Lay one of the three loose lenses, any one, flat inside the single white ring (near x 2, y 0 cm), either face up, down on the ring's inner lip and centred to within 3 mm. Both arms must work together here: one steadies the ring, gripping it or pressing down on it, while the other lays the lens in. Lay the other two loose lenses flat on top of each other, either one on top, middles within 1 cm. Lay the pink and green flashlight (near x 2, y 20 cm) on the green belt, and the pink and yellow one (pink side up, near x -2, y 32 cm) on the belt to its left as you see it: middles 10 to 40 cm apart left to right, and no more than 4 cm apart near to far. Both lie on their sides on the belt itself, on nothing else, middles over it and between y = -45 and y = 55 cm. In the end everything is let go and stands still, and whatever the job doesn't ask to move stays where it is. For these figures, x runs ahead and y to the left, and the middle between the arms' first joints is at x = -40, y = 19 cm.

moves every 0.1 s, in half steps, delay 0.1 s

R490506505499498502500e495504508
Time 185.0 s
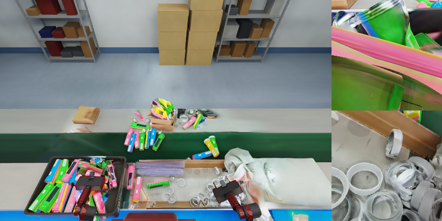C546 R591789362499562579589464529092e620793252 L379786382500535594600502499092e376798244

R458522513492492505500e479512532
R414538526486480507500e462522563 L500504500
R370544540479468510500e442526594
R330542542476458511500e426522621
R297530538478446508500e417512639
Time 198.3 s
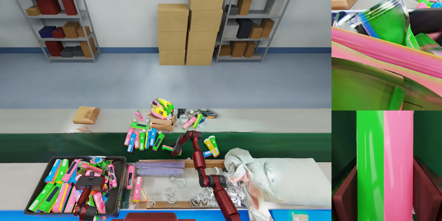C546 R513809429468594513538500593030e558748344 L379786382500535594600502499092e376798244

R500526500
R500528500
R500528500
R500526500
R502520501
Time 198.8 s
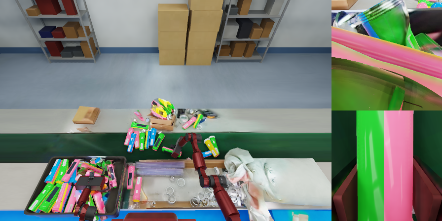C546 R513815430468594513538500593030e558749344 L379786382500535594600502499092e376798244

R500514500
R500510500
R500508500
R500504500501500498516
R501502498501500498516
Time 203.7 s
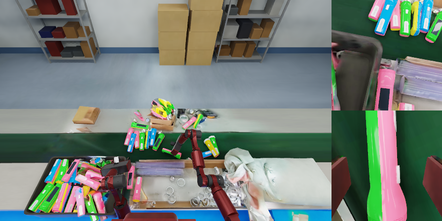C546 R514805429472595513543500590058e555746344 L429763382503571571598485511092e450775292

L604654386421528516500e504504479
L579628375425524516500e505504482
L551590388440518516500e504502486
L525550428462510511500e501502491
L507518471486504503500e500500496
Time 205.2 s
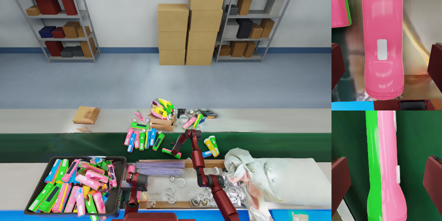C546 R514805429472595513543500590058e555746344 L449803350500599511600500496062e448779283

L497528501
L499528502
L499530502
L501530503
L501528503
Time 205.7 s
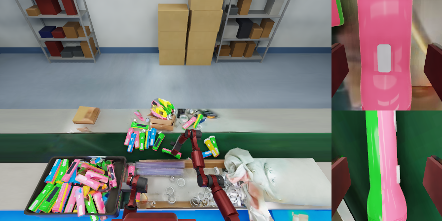C546 R514805429472595513543500590058e555746344 L449809351500599511600500496061e445782280

L499528502
L500518500
L500506500500500500490
L500500500500500500490
L500500500500500500480
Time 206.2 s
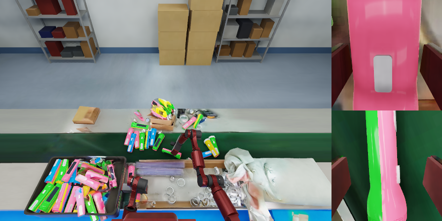C546 R514805429472595513543500590058e555746344 L449813351500599511600500496053e443783278

L500500500500500500480
L500500500500500500480
L500500500500500500490
L500500500500500500490
L500488500500500500490
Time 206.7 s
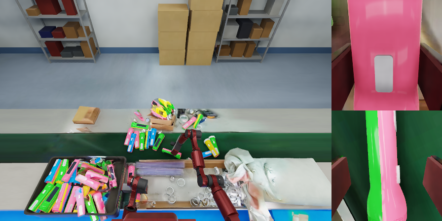C546 R514805429472595513543500590058e555746344 L449813351500599511600500496043e444783279

L500476500
L500472500
L500470500
L502480501
L501480503
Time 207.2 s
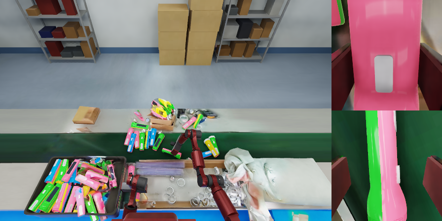C546 R514805429472595513543500590058e555746344 L449808351500599511600500496043e445782281

L500476500
L500472500
L500470500
L501480503
L500482507500514500490e488502526
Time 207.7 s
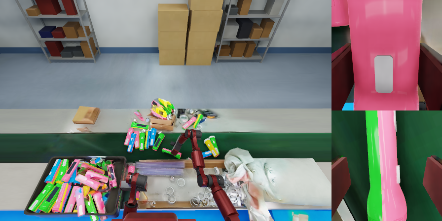C546 R514805429472595513543500590058e555746344 L449802351500599511600500496043e446780285

L501478510500528500490e482504536
L499486509500518500490
L501496503
hold
hold
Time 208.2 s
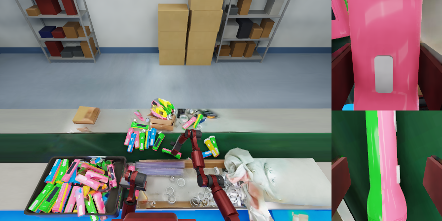C546 R514805429472595513543500590058e555746344 L449799352502599511599500484043e445778292

L502498516499506502490e500494514
L506488554496524507490e503476554
L511476590490544508490e507450593
L520462608487554506490e512426615
L529452602484556499490e512414610
L531452577485550493490e511418590
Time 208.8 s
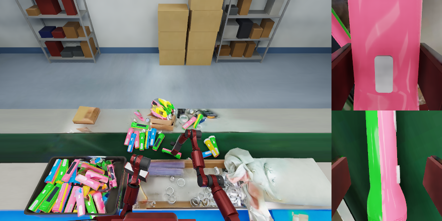C546 R514805429472595513543500590058e555746344 L452794370499600501587502451043e446769307

L523464546490532493490e507444555
L511482519497512498490e505474522
L504494505
hold
hold
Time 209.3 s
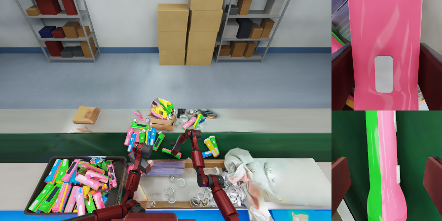C546 R514805429472595513543500590058e555746344 L456788378501600495576496436043e447758319

hold
L502502508503504499490e495500504
L510502528506516499490e487498516
L522506555509530501490e477492533
L531508577512540500490e465486547
L535514587512546500490e456480557
L532520590511550502490e446474565
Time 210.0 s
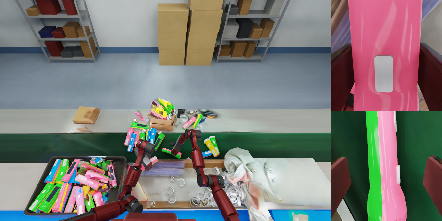C546 R514805429472595513543500590058e555746344 L463791393502600503554501416043e440755327

L522526591507550500490e440464571
L509532586504546498490e437456571
L491532580499538497490e434450569
L475530572498530496490e434444565
L461524568499520494490e438444555
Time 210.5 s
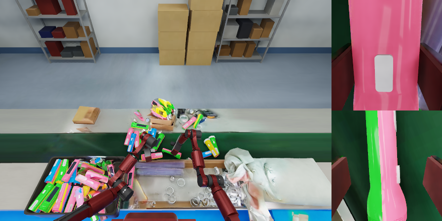C546 R514805429472595513543500590058e555746344 L465800414505600503517502401043e425745344

L452520560497512493490e445446548
L451512550497506493490e455452537
L459506538e465464525
L476502523499500497490e479478515
L489500510e490494505
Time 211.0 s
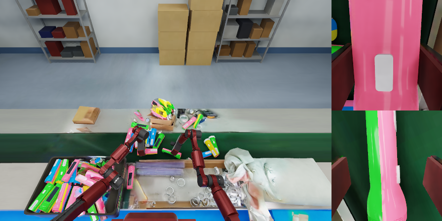C546 R514805429472595513543500590058e555746344 L455803425510599501511500401043e415735353

hold
hold
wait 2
L500512500
L500524500
L500528500
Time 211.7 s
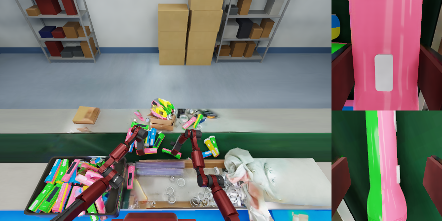C546 R514805429472595513543500590058e555746344 L454805426511599501511500401043e414734353

L500528500
L501524498e500512496
L501524498502502501490e500512496
L500526500
L500528500
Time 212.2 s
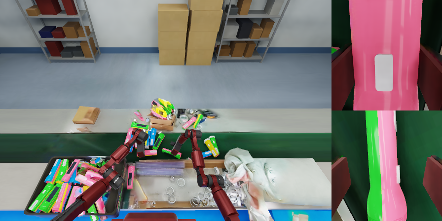C546 R514805429472595513543500590058e555746344 L454813426510599502510501400043e415734353

L500528500
L502524501
L503518499
L503512499e501504498
L500512500e499506497
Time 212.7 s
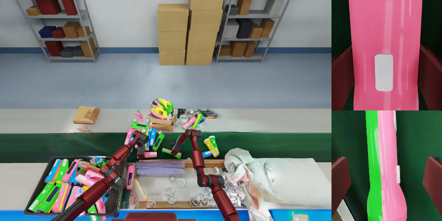C546 R514805429472595513543500590058e555746344 L454818426510599502510501400043e416734353

L500508500
L500502500501500498516e499508497
L500502500501500498516
L500502500500500500506e500498500
L500500500
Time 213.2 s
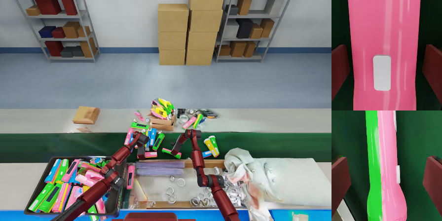C546 R514805429472595513543500590058e555746344 L454819426511599502510501400059e416735352

hold
hold
L500488500
L500476500
L500472500
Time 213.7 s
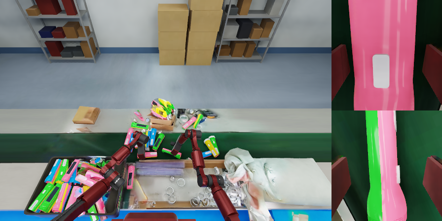C546 R514805429472595513543500590058e555746344 L455816426511599502509501400058e416735352

L498474499
L500484500
L500484500
L500474500
L499470502
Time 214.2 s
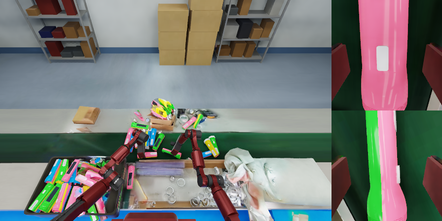C546 R514805429472595513543500590058e555746344 L455811425511599502509501400058e414737352

L497472501
L500482500
L505484496504488493500
L509478494510474485500
L503490492507482490500
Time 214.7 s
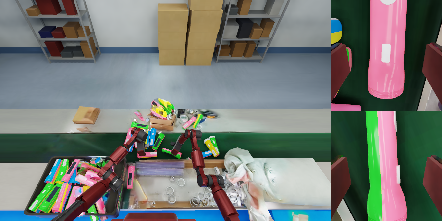C546 R514805429472595513543500590058e555746344 L456804425516598507519504402058e412741351

L504490491507484490500
L508478491510476485500
L505490492507482490500
L504488493508482488500
L510478492510476485500
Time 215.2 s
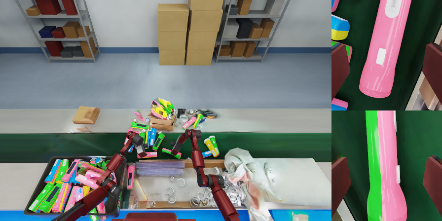C546 R514805429472595513543500590058e555746344 L457800424523596517534508406058e409754345

L505488492507482490500
L502498497502494497500
hold
hold
hold
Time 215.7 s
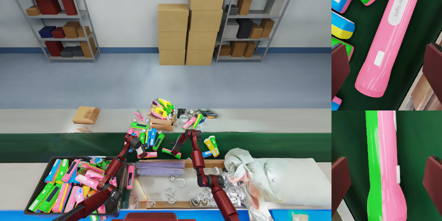C546 R514805429472595513543500590058e554747344 L457798423526594523544509411058e408760341

R505498496498502499500e499504497
R516490482495510497500e492512490
R533480464490520493500e484524480
R549474446484528492500e478530471
R562472430482536491500e474534467
R565474421481542493500e473536464
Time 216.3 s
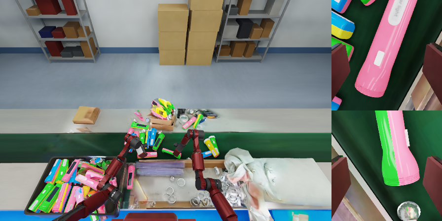C546 R523800420479597508558506581058e552751340 L457798423526594523544509411058e408760341

R560480418480542494500e475532465
R549486427482534495500e480522473
R529492452488522497500e488514482
R510496480496508500500e495506492
R502500497
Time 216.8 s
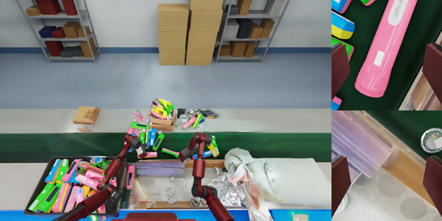C546 R535796404484599500579513560058e547758333 L457798423526594523544509411058e408760341

hold
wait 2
R521512478499508490500e504524483
R557532434498522473500e515566455
R558534421500522471500e520574446
R527520458500510486500e512538470
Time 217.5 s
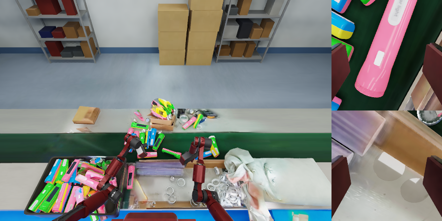C546 R543801393498600500586502551058e548764328 L457798423526594523544509411058e408760341

R507506493
R500500500
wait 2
R500508500e499502497
R497520501e500508493
R497522501e500508493
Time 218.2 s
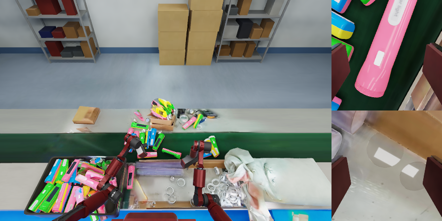C546 R544803392500600501587500550058e549768325 L457798423526594523544509411058e408760341

R500512500e499504494
hold
hold
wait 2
R498512499
R498524499
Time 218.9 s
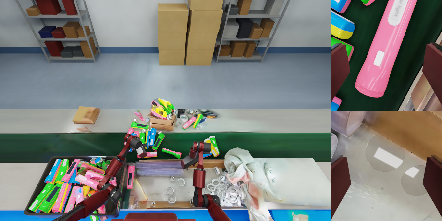C546 R544805393500600501587500550058e549770324 L457798423526594523544509411058e408760341

R498530496
R498528496
R498526499
R500526500
R500528500
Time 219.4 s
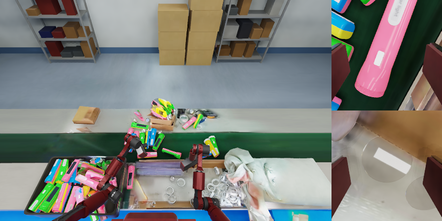C546 R543812392500600501587500550058e549772322 L457798423526594523544509411058e408760341

R500528500
R500520500
R498514499
R500506500500500500495
R500500500500500500495
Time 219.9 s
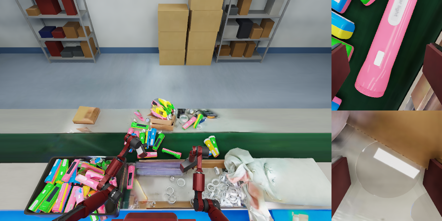C546 R543817392500600501587500549056e550773320 L457798423526594523544509411058e408760341

R500500500500500500490
R500500500500500500490
R500500500500500500490
R498500499500500500490
R498502499500500500490
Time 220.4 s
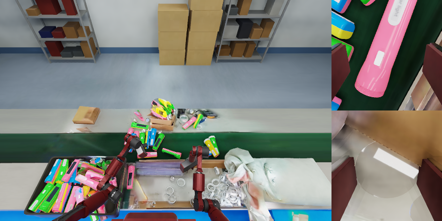C546 R543817392500600501587500550048e550773320 L457798423526594523544509411058e408760341

R500502500500500500495
R500500500500500500495
R501488498500500500495
R500476500500500500505
R500472500
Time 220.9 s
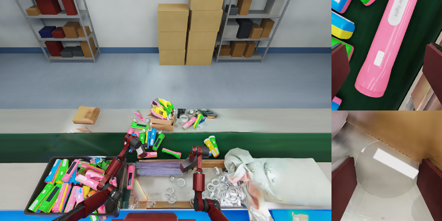C546 R543816392500600500587500550048e550773320 L457798423526594523544509411058e408760341

R502470501
R500470500
R499476502
R499476502
R500474500
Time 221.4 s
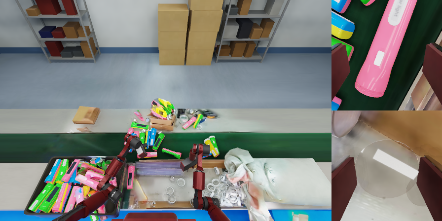C546 R543809392500600500587500550048e549771323 L457798423526594523544509411058e408760341

R500470500
R501470503
R501470503
R500476500
R500488500
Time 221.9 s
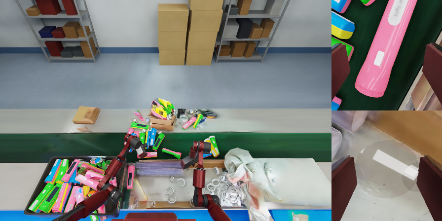C546 R543802392500600500587500550048e549769325 L457798423526594523544509411058e408760341

hold
hold
hold
R518510498500514500500e511510498
R560530491500546500500e536528488
R595546483500566500500e557542482
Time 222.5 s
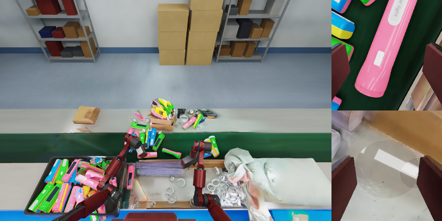C546 R548803391500600500594500535048e551770325 L457798423526594523544509411058e408760341

R582538484500554500500e550536482
R539518492500522500500e524516492
R507502497
R500500500
hold
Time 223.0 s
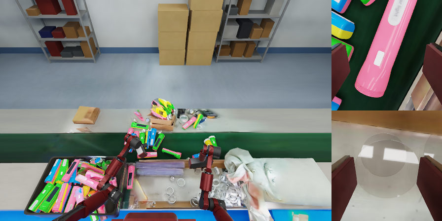C546 R559808389500600501599500513048e558775322 L457798423526594523544509411058e408760341

hold
R496512500
R493522500498502499500
R493520500
R496520500
R500522500
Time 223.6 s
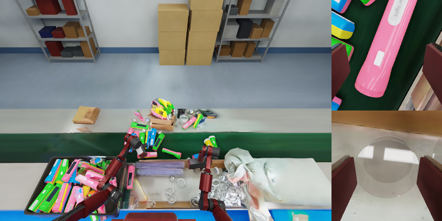C546 R558812389500600500599500512048e558776321 L457798423526594523544509411058e408760341

R500522500
R500518500
R500514500
R500508500500500500514
R500502500500500500508
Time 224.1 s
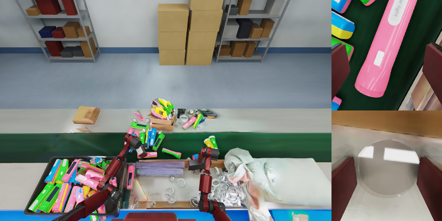C546 R558816389500600500599500512056e558777319 L457798423526594523544509411058e408760341

hold
hold
hold
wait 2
R501490498
R501476498
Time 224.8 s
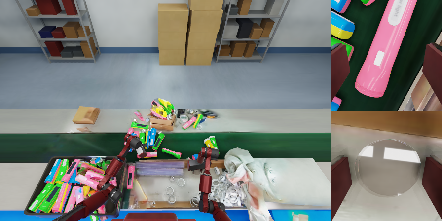C546 R558816389500600500599500512056e558777319 L457798423526594523544509411058e408760341

R500472500
R501470503
R502470501
R502478501
R500490500
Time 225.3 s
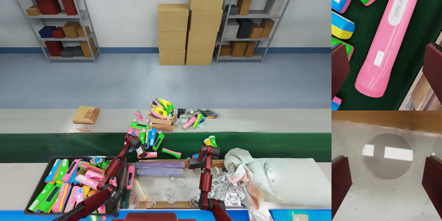C546 R558809389500600500599500512056e558775322 L457798423526594523544509411058e408760341

hold
hold
hold
R508500503500506500500e506500502
R527502510500524500500e516500508
R550502518500542500500e531498515
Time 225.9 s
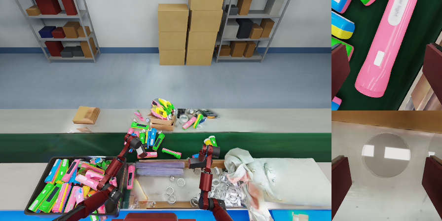C546 R559809389500600500600500507056e559775323 L457798423526594523544509411058e408760341

R562500521500554500500e540496519
R567500522500556500500e543496518
R557500518500546500500e538496515
R538500511500530500500e525498509
R516500505500512500500e511500502
